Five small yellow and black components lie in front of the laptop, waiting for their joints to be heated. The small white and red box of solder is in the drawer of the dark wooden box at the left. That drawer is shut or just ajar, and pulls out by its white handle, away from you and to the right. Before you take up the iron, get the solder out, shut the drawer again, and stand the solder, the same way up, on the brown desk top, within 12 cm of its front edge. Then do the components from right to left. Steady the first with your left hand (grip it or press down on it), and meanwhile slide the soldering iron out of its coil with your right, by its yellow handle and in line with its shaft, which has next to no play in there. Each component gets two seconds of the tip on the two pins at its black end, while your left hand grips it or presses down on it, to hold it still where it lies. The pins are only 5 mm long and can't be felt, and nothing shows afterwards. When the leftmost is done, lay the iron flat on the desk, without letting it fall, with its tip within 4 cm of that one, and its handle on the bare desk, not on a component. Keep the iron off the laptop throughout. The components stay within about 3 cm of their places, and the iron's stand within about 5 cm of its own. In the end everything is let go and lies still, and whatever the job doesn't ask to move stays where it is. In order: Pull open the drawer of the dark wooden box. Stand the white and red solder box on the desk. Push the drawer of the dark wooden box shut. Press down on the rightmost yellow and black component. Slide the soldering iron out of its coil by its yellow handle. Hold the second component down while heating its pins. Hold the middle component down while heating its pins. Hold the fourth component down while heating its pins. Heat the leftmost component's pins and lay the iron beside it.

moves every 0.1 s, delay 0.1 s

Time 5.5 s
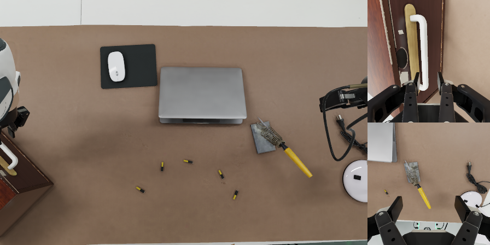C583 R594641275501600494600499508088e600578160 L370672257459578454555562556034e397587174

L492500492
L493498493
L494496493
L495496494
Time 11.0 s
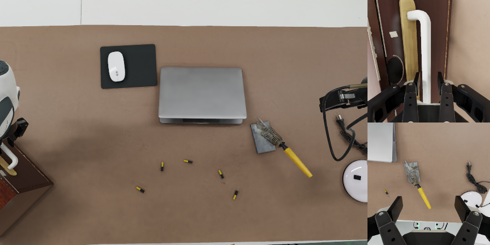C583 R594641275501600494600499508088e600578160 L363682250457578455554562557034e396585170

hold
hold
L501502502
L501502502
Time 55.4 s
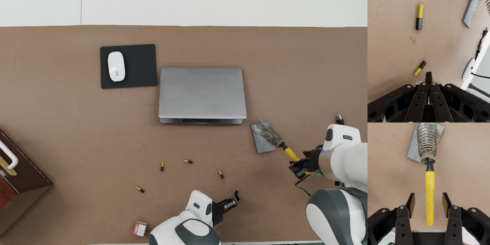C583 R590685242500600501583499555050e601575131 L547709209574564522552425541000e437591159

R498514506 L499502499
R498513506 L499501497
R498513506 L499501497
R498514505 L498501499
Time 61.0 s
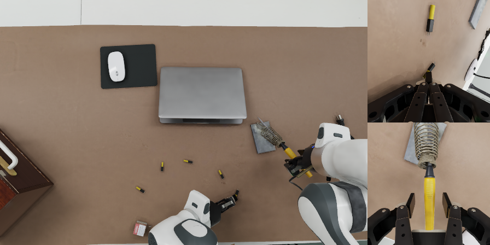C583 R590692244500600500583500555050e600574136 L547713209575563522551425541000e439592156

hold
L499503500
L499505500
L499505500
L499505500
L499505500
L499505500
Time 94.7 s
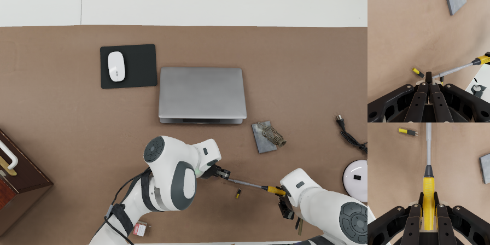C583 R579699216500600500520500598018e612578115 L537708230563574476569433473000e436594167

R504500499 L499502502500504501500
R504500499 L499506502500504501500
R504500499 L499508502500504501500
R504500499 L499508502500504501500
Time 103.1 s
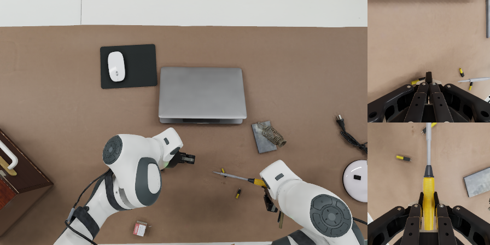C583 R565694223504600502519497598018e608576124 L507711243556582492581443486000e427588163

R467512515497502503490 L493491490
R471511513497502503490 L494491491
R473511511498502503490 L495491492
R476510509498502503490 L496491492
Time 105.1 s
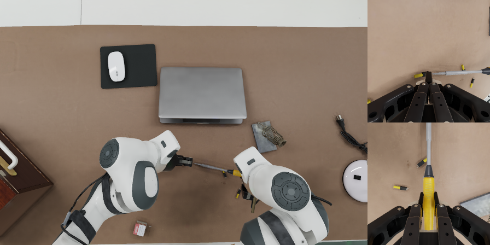C583 R551700230502600499522501598018e599574140 L505710240556583492582444488000e425587162

R504497499 L499502501
R504497499 L500502501
R503497498 L500502502
R502497498 L501502502
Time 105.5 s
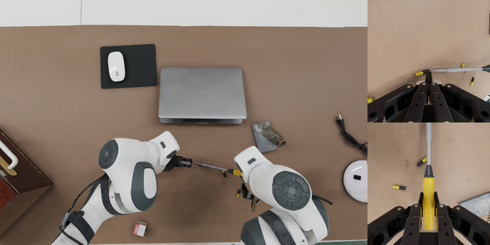C583 R551700230502600499522500598018e599574140 L505710239555583491582444488000e425586162

R502497497 L501502502
R502498497 L501502502
R502499497 L501502502
R502500497 L501502502
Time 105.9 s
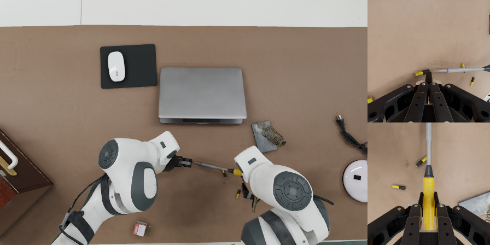C583 R551699230502600500521500598018e599574139 L505710239555583491582444488000e425586162

R502501496 L501502502
R502501497 L501502502
R501501498 L501502502
L501502502
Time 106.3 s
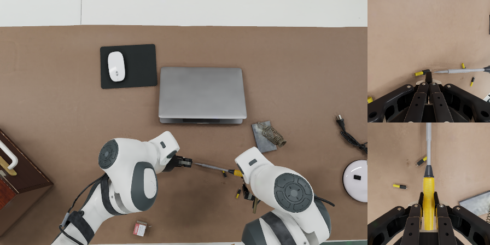C583 R552699229502600500521500598018e600574138 L505710240555583492582444488000e425586162

L501502502
L501502502
L501501502
L501501502
L501500502
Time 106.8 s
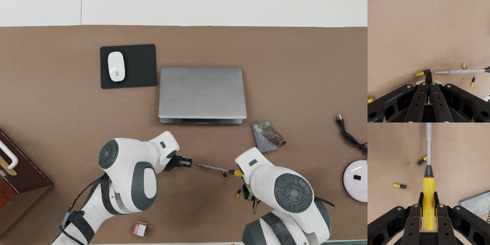C583 R552699229502600500521500598018e600574138 L505711240555583491582444488000e425586162

L502499502
L502499502
L502499501
hold
hold
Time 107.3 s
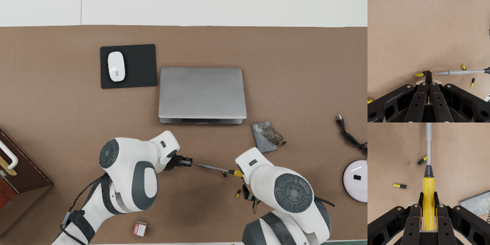C583 R552699229502600499521500598018e600574138 L505710240555583492582444488000e425587162

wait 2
L500502499
L499504498
L499506498
L499507498
L499507498
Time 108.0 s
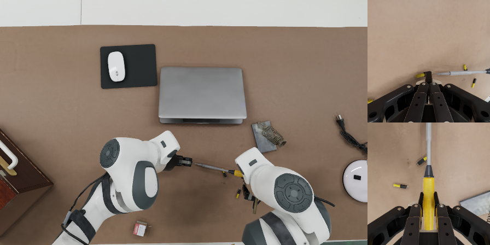C583 R552699229502600499521500598018e600574138 L505711240555583491582445488000e426587162

L499507498
R499501501 L499506498
R498502502 L500506498
R498504503 L500505498
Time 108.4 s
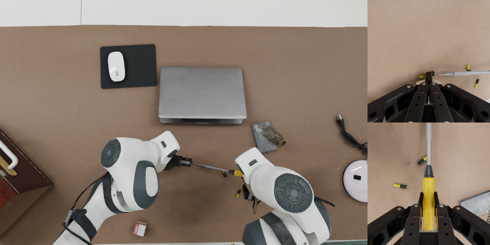C583 R552699229502600499521500598018e600574138 L504713240554584491583445488000e426587163

R497505504 L500505498
R497505504 L500505498
R497505504 L500505498
R498505504 L499505498
R498505504 L498505498
R498505504 L498505497
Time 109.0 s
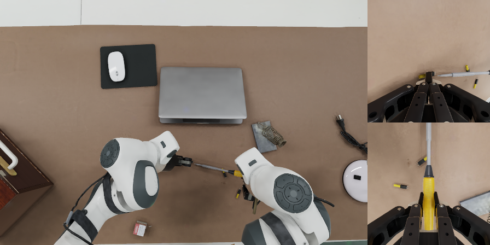C583 R551699229502600499521500598018e599574139 L505713240556583491582444488000e426587163

R498504504 L498505497
R498503504 L497505497
R499502503 L497505497
L497505497
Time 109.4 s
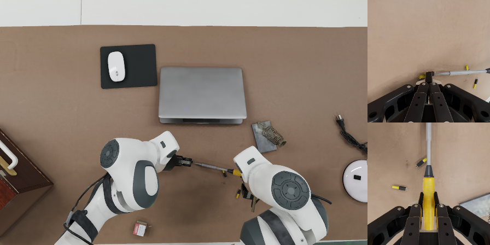C583 R551700230502600499521500598018e599575140 L505713240556583492582444488000e426588163

L497505497
L497505497
R501498499 L497505497
R501498499 L497505497
R501498499 L497505497
R501498499 L497505497
R501498499 L497505497
R501498499 L497505497
R501498499 L497505497
R501498499 L497505497
R501498499 L497505497
L497505497
L497505497
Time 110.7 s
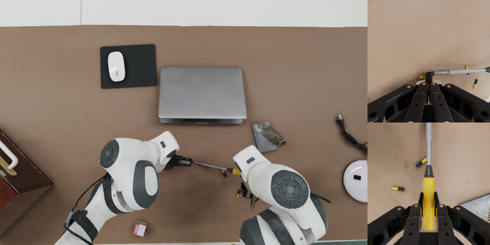C583 R551700231502600499521500598018e598575141 L505713240556583492582444488000e426588163

L497505497
R501501498 L497505497
R501501498 L497505497
R501501498 L497505497
R501501498 L497505497
R501501498 L497505497
R501501498 L497505497
L497505497
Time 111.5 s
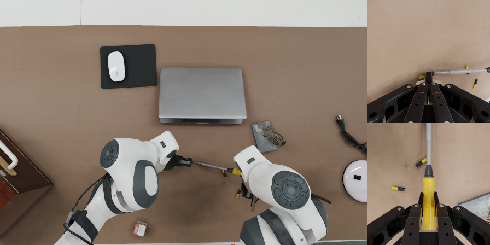C583 R551700230502600500522500598018e599575140 L505713240556583492582444488000e426588163

L497505497
L497505497
L497505497
R502494499 L497490497
R505489498 L496475497
R505490498 L496475497
R504492499 L490474496501506502500
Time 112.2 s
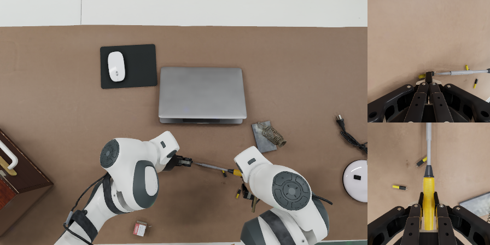C583 R551699230502600499522500598018e599574139 L505713240555583492582444488000e426587163

R503496500 L484474494501512502500
R502499500 L478477492500517502500
R502501501 L475479492500520502500
R502501501 L474481494501521502500
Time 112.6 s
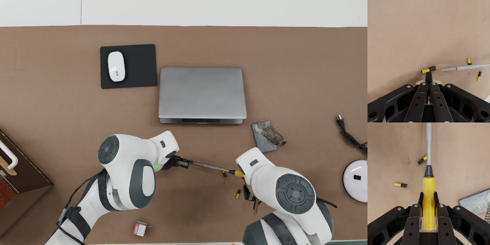C583 R552697229502600500522500598018e600574137 L500710239551585486581447475000e424586162

L474482494501521502500
R494498497500500500490 L474483494501521502500
R488495492500502500490 L474483494501522502500
R475496484500504501490 L474483495501522502500
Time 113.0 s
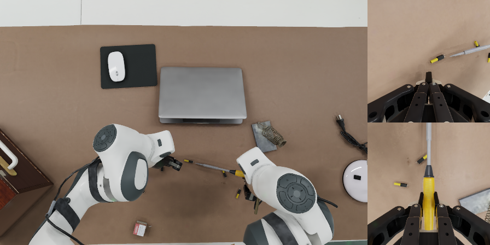C583 R552698229502600499522500597018e600574137 L495710238546586478577450460000e423586163

R463496477500507501490 L474484495501521503500
R466497479500506501490 L480485497500515502500
R461498476500507501490 L480486497500515502500
R459498475499508502490 L478487497500516503500
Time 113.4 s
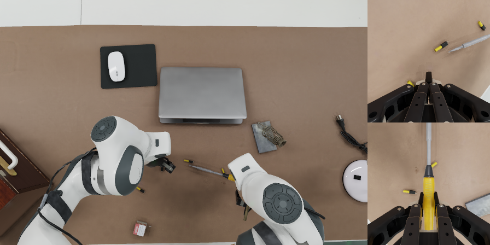C583 R545697225503600500527499596018e599574136 L489709237539587472569452446000e422586164

R466498479499506502490 L480488498500514503500
R463498479499506502490 L483490500500511503500
R463498480499507502490 L485492500500509502500
R464498482499507502490 L487494500500507502500
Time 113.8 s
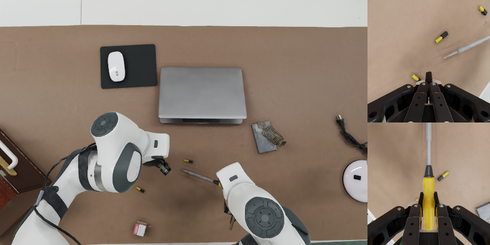C583 R537697219503600501532499595018e598574135 L485709236535588468562453437000e421586164

R464499483499506502490 L488496501499505502500
R467500486499505502490 L490497501499503503500
R469500488498505502490 L490498502499503503500
R472501490498504502490 L491498502499502502500
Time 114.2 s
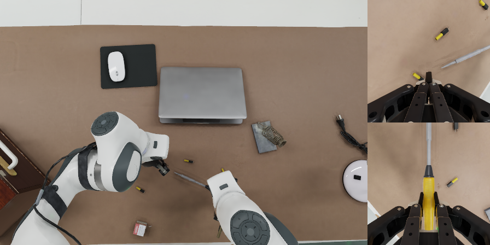C583 R530697215503600502537498593018e598575134 L484710235533588467560453435000e422586164

R474502492498503502490 L492497502499502502500
R477503493497503502490 L492496503
R477505495497502502490 L493496503
R477507497497502502490 L493496503
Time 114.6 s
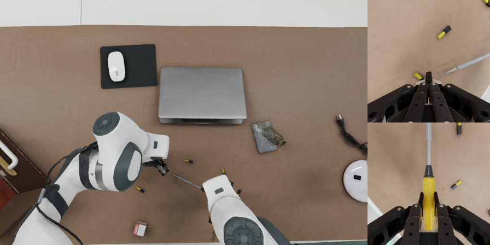C583 R527696213502600502539497592018e597575134 L484711235533588466560453435000e422587165

R476509498497502502490 L494497503
R475510499497502502490 L494497504
R477509499498502502490 L494496504
R479507499498501502490 L495495504
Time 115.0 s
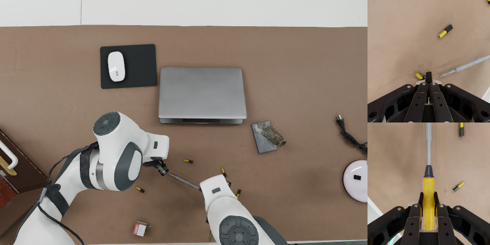C583 R526697212503600501540498592018e596575136 L484712235532588466560453435000e423587165

R481505499 L495494505
R483504499 L495493505
R483504499 L496493505
R483504499 L496494504
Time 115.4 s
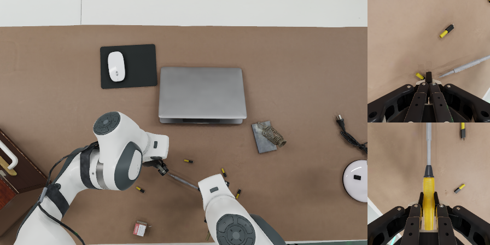C583 R525698212503600501540498591018e595575137 L483712235532588466560453435000e423587165

R485504499 L496495501
R489503500 L497497499
R494502501 L498498498
R498501501 L499499498
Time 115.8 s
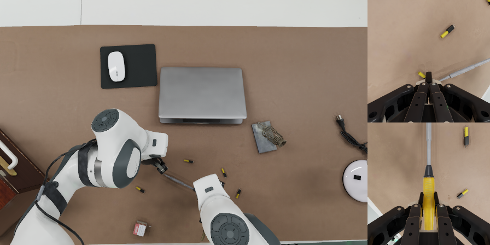C583 R521699212501600500541500591018e594575139 L483711236531589466559454434000e422587166

hold
R502498500
R503498500
R503498500
R503498500
R503498500
R503498500
R503498500
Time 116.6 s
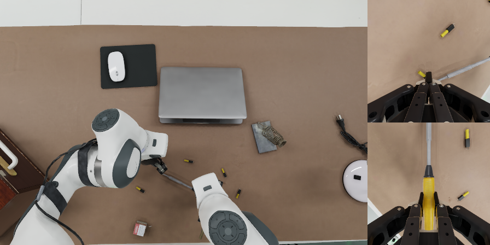C583 R520699212501600499541501591018e593575140 L482711236531589465559454434000e422587166

R503498500
R503498499
R503499499
R503500499
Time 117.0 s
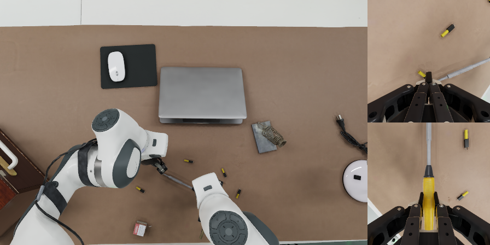C583 R520699213501600499541500591018e593575140 L482711236531589465560454435000e422587166

R503501498
R502501498
hold
hold
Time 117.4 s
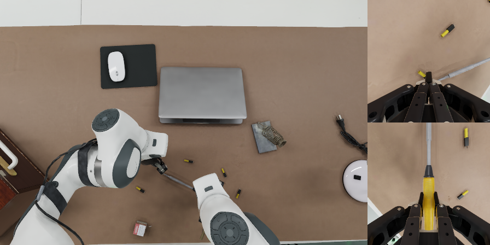C583 R521699212501600500541500591018e594575139 L482711236531589465560454435000e422587166

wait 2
L500501499
L499503499
L499505498
L499507498
L498509498
L498511498
R499501502 L498512498
R498503503 L498513499
R498504504 L499512500
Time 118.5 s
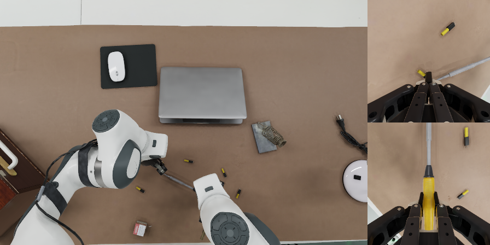C583 R521699212501600500541500591018e594575139 L482711235531588465560453435000e422587166

R497506505 L500512501
R497506505 L500511502
R497506505 L501510502
R498506505 L501510502
R498506505 L501510502
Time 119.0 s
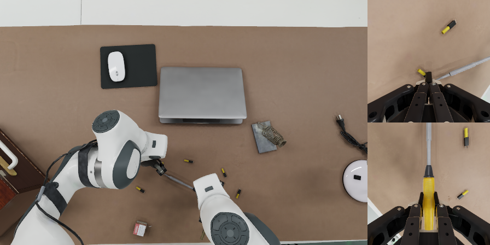C583 R521699212501600500541500591018e594575139 L482712235530588465560453435000e422587166

R498506505 L501509502
R499505504 L502508502
R499503504 L503505501
R499500503 L502505501
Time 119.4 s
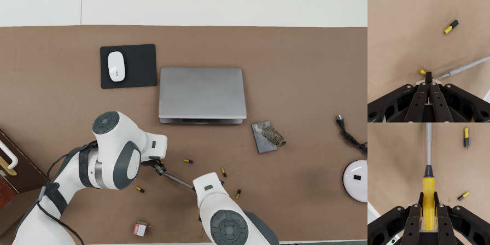C583 R520701213500600499541501591019e593575141 L481713235531589466560454434000e423587166

R499498503 L502505501
R499497502 L501505501
R500498501 L500505501
L500505501
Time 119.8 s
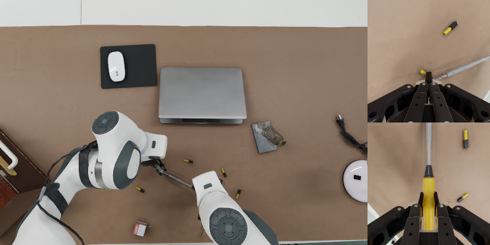C583 R520700214500600499542501591019e592575141 L482713235531589466559454434000e423587166

R502500499 L500505501
R502500499 L500505501
R502500499 L500505501
R502500499 L500505501
R502500499 L500505501
L500505501
L500505501
L500505501
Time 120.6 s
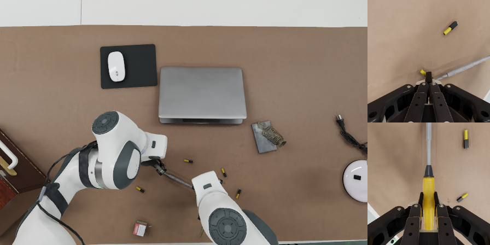C583 R520700213501600499541500591019e593575141 L482713235531589466559454434000e423587166

L500505501
L500505501
L500505501
L500505501
L500505501
L500505501
L500505501
L500505501
L500505501
L500505501
R503495500 L500491500
R505490499 L500477500
R505490499 L494474494501494501500
R504491499 L488472488501488502500
R503493499 L480475481501483503500
R502495499 L474479473501481503500
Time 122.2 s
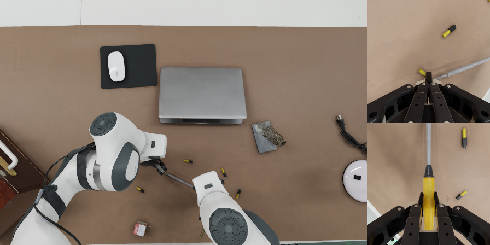C583 R521699214501600499541500591019e593575140 L482711235533589468564455438000e421586164

R502497499 L471482468501481503500
R502499499 L471483467501480503500
R502500499 L472483467501480503500
R501501499 L473484468501480502500
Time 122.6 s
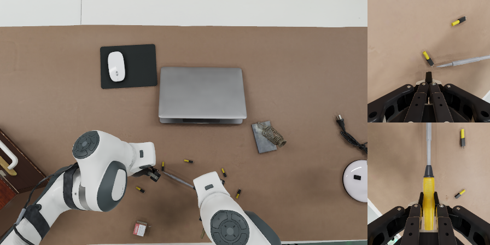C583 R521698214501600500541500591019e594575139 L475710230535591477576458451000e412581157

R500499496500499501490 L474484468501480502500
R498496493500497501490 L474485468501480502500
R491495487500494501490 L476485469501481502500
R484496481500491501490 L478484470502482501500
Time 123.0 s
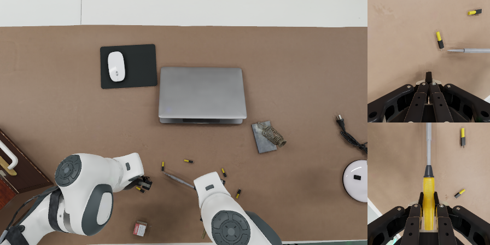C583 R521697213501600500539499592019e594575139 L467710223536592486587462469000e401578148

R477498475499489501490 L484487475502486500500
R475500474499489501490 L487489481501489500500
R478500478499492501490 L491490486501493500500
R480501482499493501490 L494493492501496500500
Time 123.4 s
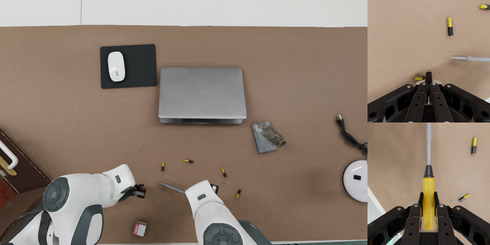C583 R517697208502600501530499595019e594575137 L464710217536593491590463479000e395577143

R482501486499494501490 L496494495
R482501488499495501490 L498494496
R482502489499495501490 L499494497
R484501492499497501490 L500493497
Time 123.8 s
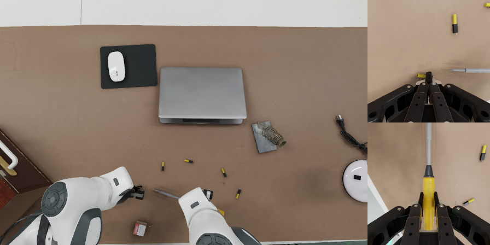C583 R514697205502600501525498597019e594575137 L463711216536593492591463480000e394577142

R484503494499498501490 L500494497
R483505497 L501495497
R482507498 L501496497
R481508498499499502490 L501497498
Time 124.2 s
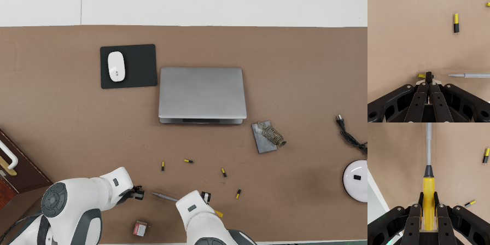C583 R513697203502600501523498597019e594575137 L462712216536593493591464480000e394577142

R482508499 L502496498
R483507499 L502495498
R484507500 L503495499
R484506500 L503495499
